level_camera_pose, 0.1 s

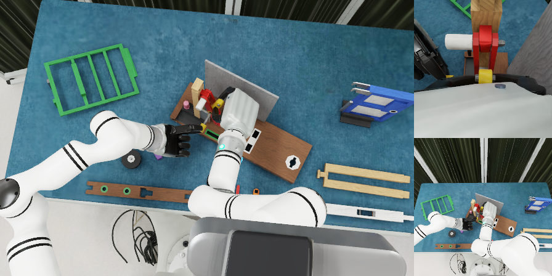R 24 927 283, -58 75 33, 47 -2 88, 11, tips -9 85 130, -8 121 136, -15 90 84, -33 89 79, -52 94 76. L -13 977 232, 95 13 26, -15 99 4, 14, tips -7 74 133, -5 113 140, 6 84 87, 23 85 82, 42 91 79. Camera 1118, 0 98 21, 100 0 0
R506732321442575533547498588011t500500500i500500500m500500500r500500500l500500500 L497744308595513526485599504014t500500500i500500500m500500500r500500500l500500500

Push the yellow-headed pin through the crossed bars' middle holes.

R506732321442575533547497588000t500499500 L497744309595517527481598506000
